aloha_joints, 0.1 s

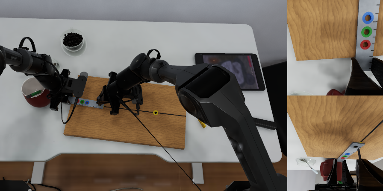R joints 41 146 -93 68 41 70, 329 101 70, -5 64 -76, -100 -8 0, 3. L joints -7 135 -67 -11 28 100, 350 222 36, -2 -11 -99, -99 16 0, 26. Camera -10 -8 844, 42 -4 -91, -1 -100 4
[-0.120, 2.348, -1.173, -0.188, 0.492, 1.752, 0.26, 0.709, 2.543, -1.617, 1.187, 0.711, 1.221, 0.03]

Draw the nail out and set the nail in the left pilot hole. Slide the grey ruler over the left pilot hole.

[-0.135, 2.342, -1.156, -0.193, 0.478, 1.749, 0.00, 0.706, 2.544, -1.606, 1.202, 0.711, 1.206, 0.00]
